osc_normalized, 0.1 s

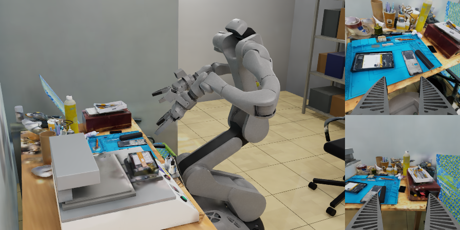R 356 -252 178, 93 1 -35, 1 -100 0, 119. L 447 54 121, 59 -35 -73, -38 -92 13, 85. Camera 952 1694 814, -31 -89 -34, -94 33 0

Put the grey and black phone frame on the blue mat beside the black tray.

[0.000, 0.000, 0.000, 0.000, 0.000, 0.000, -0.98, 0.040, -0.080, -0.021, 0.022, 0.043, -0.012, -0.43]
